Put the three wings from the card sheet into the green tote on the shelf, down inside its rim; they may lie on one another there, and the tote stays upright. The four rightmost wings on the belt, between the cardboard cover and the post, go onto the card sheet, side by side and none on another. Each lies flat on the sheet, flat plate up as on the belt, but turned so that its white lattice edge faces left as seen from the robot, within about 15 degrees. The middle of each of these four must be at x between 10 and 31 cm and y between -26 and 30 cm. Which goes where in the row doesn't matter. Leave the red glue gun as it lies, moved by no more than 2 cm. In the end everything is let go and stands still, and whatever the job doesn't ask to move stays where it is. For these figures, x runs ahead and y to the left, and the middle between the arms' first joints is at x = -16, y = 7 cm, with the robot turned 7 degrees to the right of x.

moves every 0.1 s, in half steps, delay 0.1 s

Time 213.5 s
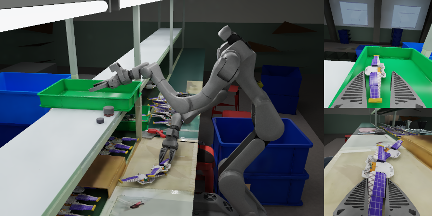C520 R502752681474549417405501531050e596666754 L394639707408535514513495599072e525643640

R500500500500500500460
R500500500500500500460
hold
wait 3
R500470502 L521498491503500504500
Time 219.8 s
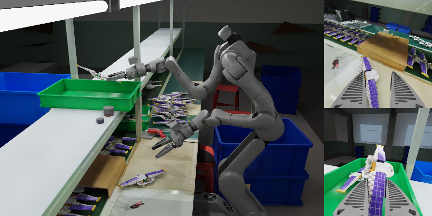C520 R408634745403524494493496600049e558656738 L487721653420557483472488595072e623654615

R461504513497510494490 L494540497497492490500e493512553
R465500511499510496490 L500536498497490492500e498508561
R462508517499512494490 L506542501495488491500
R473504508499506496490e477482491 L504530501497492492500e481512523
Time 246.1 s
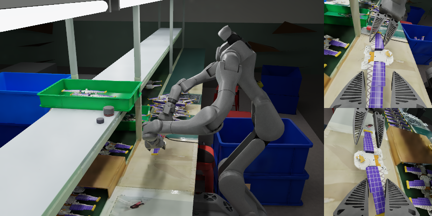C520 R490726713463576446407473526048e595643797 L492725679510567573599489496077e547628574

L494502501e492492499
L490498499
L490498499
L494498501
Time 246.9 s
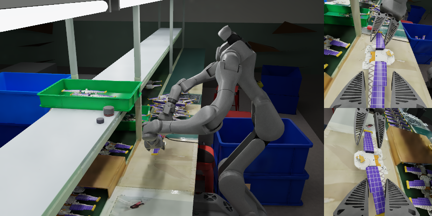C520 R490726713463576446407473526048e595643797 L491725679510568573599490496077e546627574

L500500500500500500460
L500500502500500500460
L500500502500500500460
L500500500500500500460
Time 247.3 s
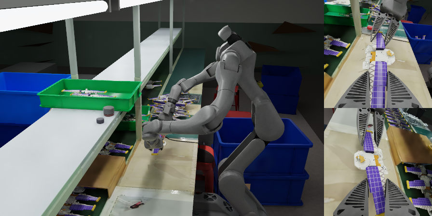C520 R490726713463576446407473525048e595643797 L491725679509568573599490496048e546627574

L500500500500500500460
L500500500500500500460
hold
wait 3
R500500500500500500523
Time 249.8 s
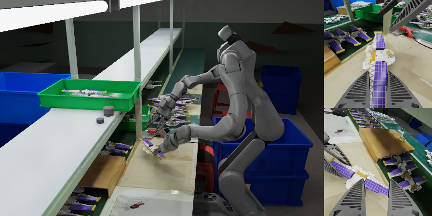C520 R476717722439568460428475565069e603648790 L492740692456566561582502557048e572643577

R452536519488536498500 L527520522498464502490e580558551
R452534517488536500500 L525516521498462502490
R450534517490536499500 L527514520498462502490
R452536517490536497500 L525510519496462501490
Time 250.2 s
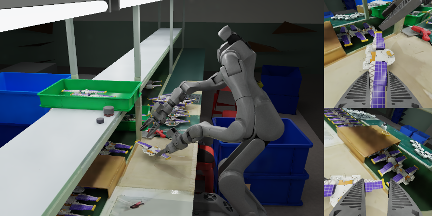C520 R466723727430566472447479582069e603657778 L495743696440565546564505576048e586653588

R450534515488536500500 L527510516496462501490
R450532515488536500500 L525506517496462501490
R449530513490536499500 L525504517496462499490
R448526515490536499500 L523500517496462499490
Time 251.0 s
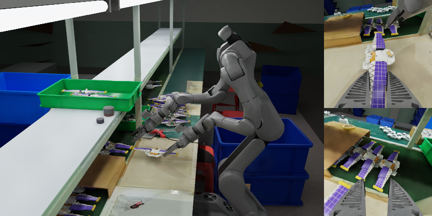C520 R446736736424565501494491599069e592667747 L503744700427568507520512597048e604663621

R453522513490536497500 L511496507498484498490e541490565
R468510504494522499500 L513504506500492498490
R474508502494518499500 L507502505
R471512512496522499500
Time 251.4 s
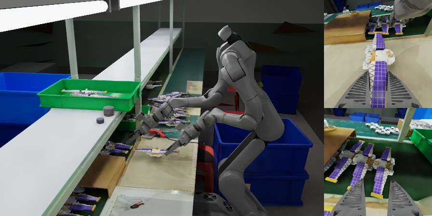C520 R440740739427567512512495599069e583665735 L505744701427568501513513598048e609662630

R471512508496522499500 Le522492515
R480506503496514501500 Le525490517
R485504506496512501500 L506504503
R487506510498512498500
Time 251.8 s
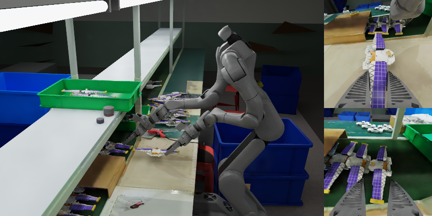C520 R435742740429568519523498597069e577663729 L505744701427568501513513598048e611661631

R487506506498510498500
R486504504498510498500
R491504505498510498500
R490502503498508500500
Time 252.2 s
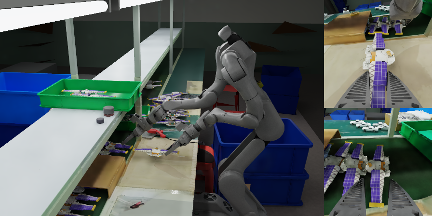C520 R433744742431569523530499595069e573661726 L504743701427568501513513598048e611661631

R490504503498508500500
R493504505498508498500
R494500503
hold
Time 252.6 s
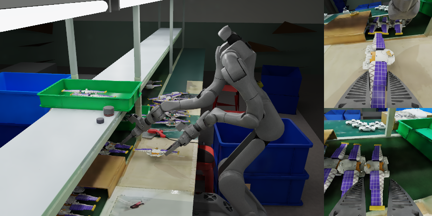C520 R432744742432569525534499594069e571660724 L505744701427568501513513598048e612661632

hold
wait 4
R494520503 L502514500502500498490
R488534504 L502524500504500497490
R484532502 L502526502506500499490
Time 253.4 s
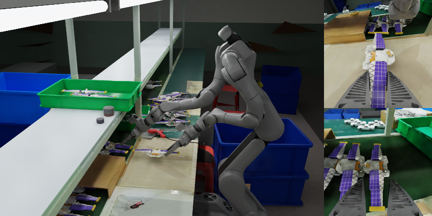C520 R431748743433570525535499594069e568659724 L505746701427569501513513598048e611661631

R484522502 L501520504
R486516504 L500518502
R486512504 L498514502504500497490
R488510504 L498512502
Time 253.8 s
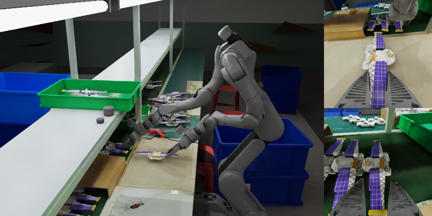C520 R429753743433570525535499594069e565658725 L505749701427569503514510599048e611662631

R490506501e493500511 L498508502
R492506501e496500513 L500508502
R493506509 L498508502
R493508507 L498508502504500499490
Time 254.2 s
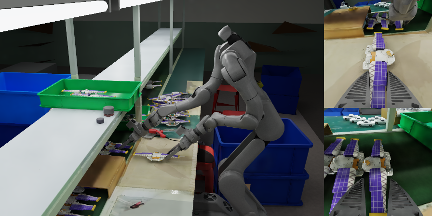C520 R428755744433570525535499594069e562657726 L505751701428569503514510599048e611662630

R494506501 L498508502
R494502497 L500504500
R495498495
R497496494
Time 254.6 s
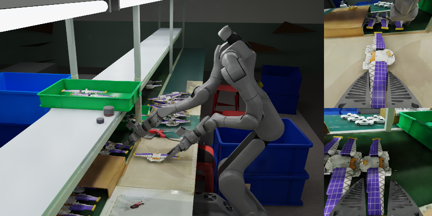C520 R428756745433570526535499594069e561657726 L505752701428569504514509599048e610662630

R497496494
R499500494
R501502496
hold
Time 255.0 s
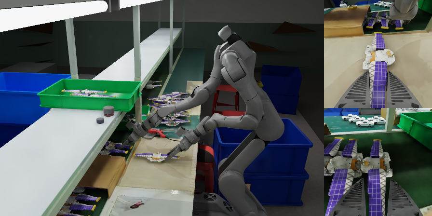C520 R427755744433569525535499594069e561657726 L505752701428569504514508599048e610662630

hold
hold
R500500500500498500460 L500500500500500500528
R500502500500498500460 L500500500500500500528
R502502502500500500460 L500500500500500500526
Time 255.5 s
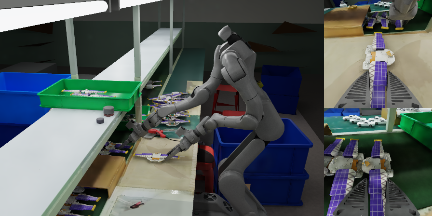C520 R427755744432569525534500594047e561657726 L505752701428569504514508599069e610662630

R502502502500500500460 L500500500500500500506
R502502502500500500460
R502502500500500500460
hold
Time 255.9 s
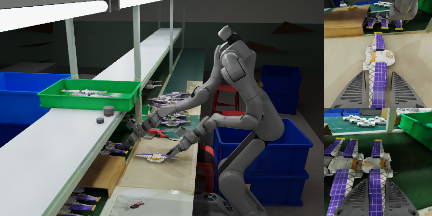C520 R427755744432569525534500594047e563657727 L505752701428569504514508599074e611662630

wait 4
R505466507 L512462502500500500505
R505466507e523512507 L513462504500500500505e516494496
R506444513 L524444501
R519440505500488502490 L515440494498510500500
R526434498501476504490 L507438491503520504500
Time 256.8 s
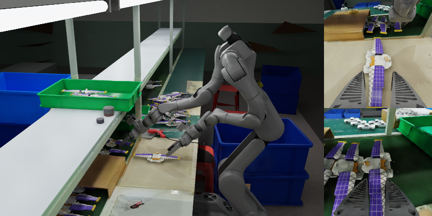C520 R428744745431568523531500595047e569660730 L507740703428569507516507599077e613660626

R539462489500468502490 L494456483503528504500
R540474482500464502490 L489468479503532504500
R542484480502462502490 L485478480503536504500
R542486482502460502490 L483482480501536504500
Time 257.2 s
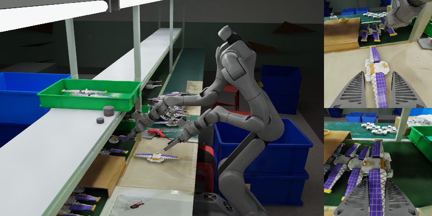C520 R436738740426567505506500600047e580665742 L505732701429566525536504593077e612658611

R542488480502460502490 L479484481501536504500
R542490482502462502490 L477484481501536504500
R541490478502462502490 L475486479501536504500
R541486478500462502490 L477486479500538502500
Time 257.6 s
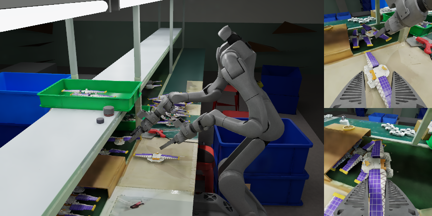C520 R445737734428567485478499598047e588665757 L501729698436564543558503581077e603654594

R541484476500462502490 L477484479498538502500
R541484476502460502490 L475482479498536502500
R541482476502460500490 L475482479498536502500
R540480482502462502490 L472482476498536500500
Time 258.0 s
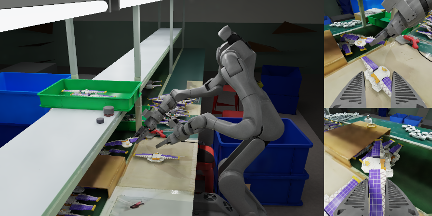C520 R456737728436568465452500588047e591661771 L497725694450563559577503563077e590647580

R536472481503462504490 L474482471496536501500
R537474479502460502490 L472478470496534501500
R537472479502460502490 L476476469496534501500
R536472483503462504490 L473474467496536501500
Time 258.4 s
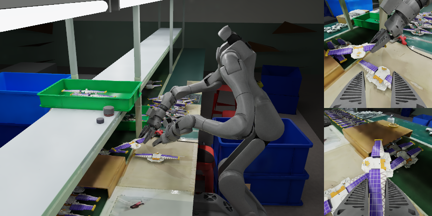C520 R467734722449569449430501571047e591656781 L494721690467565569591502542077e576638572

R540472482503462504490 L475474465496536499500
R542472480502462502490 L470470462496534499500
R542470480502462502490 L472468459496534501500
R542470480502462502490 L474468459496534501500
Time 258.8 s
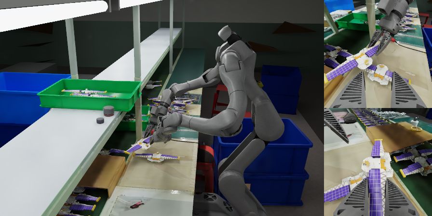C520 R480730716467570437412501547047e588650788 L492715683489567574599500514077e562629569

R542470480503460504490 L476474461496534499500
R542470480501460504490 L474480461496534501500
R542468480500462502490 L474498469498530502500
R540470480500464502490 L477514479498526502500
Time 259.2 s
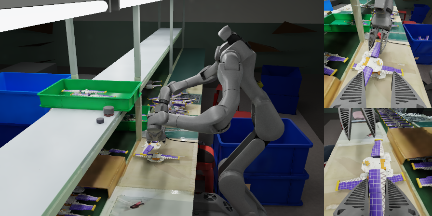C520 R490727712484570431403501524047e585648791 L490714677506568573600498493077e553626570

R518476487501476504490 L483512492498516500500
R497484496501492504490 L484516504500506502500e469496512
R492490499 L493530511e479496509
R494492499 L491528507
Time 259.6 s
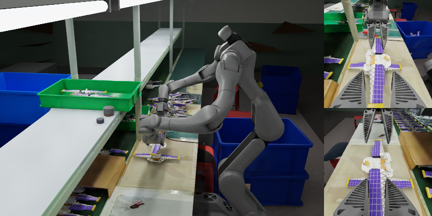C520 R494725711490570430401501514047e582647791 L490719677512568572599498486077e547627574

R492494499 L491522507
R492494499 L497522508
R492494499 L497520506
R494494499 L497518505e488494504
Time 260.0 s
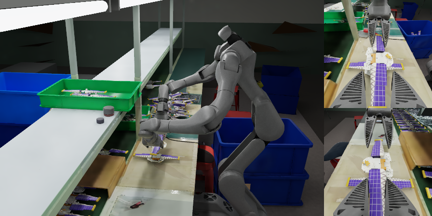C520 R494725711490570430401500514047e582646792 L490722678512568573599498486077e545628575

R494496499e493490509 L496516503e486490502
R496496501e493490509 L488508500
R496496503 L490508501
R498496498 L497512505
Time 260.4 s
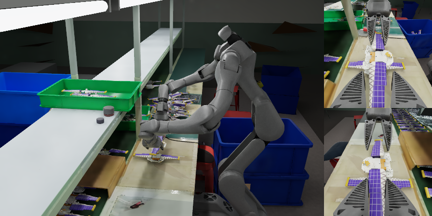C520 R492724712489571430401500515047e582645793 L489724679512568573599498486077e544627575

R503500495 L499510504
R504500497 L496508501
R504500497 L496506499
L498504498
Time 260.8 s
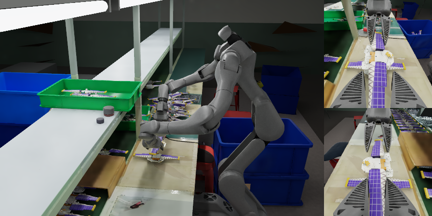C520 R493724711490570430401500514047e582645793 L489725680512567573599498486077e544628576

L498504498
L498506498
L498504498
hold
hold
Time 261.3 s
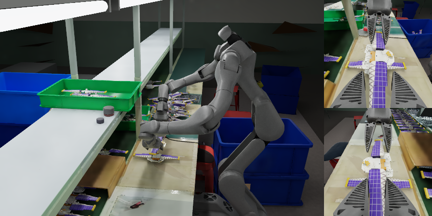C520 R493724711490570430401500514047e582645793 L489725680511568573599498486077e543628576

hold
L500502500500500500460
L500502500500500500460
L500500500500500500460
L500498500500500500460
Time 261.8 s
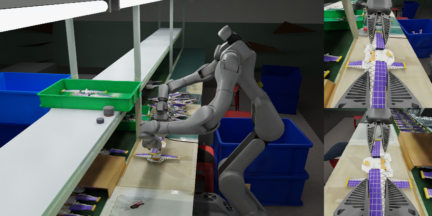C520 R493724711490570430401500514047e582645793 L489725680511568572599498486048e543628576

L500500500500500500460
L500500500500500500460
hold
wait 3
R500502500500500500524
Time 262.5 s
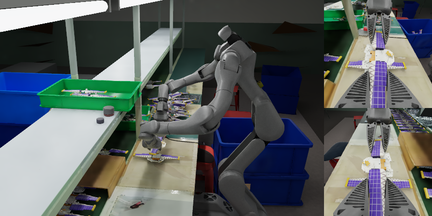C520 R493724711490570430401500514047e582645793 L489725680511568572599498486048e543628576

R500502500500500500524
R500500500500500500523
R500500502500500500505
hold
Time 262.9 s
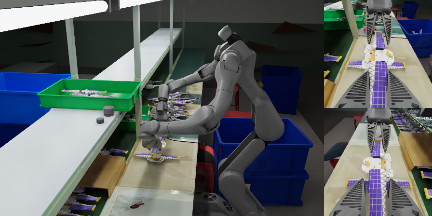C520 R493724711490570430401500514069e582645793 L489725680511568572599498486048e544628576

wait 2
R501472510 L502508498500488500490
R503444520 L503516495502476502490
R503440524 L515522494504474497490
R487456524502510500500 L521526491503470495490
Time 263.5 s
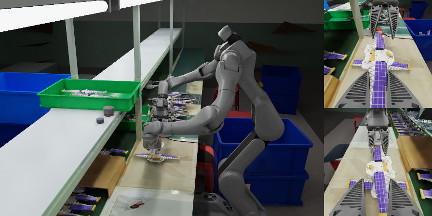C520 R492714714488570429401499515069e583642796 L487727679498567574600501502048e550627572

R469462524500520500500 L515524494504464497490
R456486520498530500500 L523528491504460497490
R452508515498534498500 L527530490504460497490
R450524507498534498500 L531528490503462495490
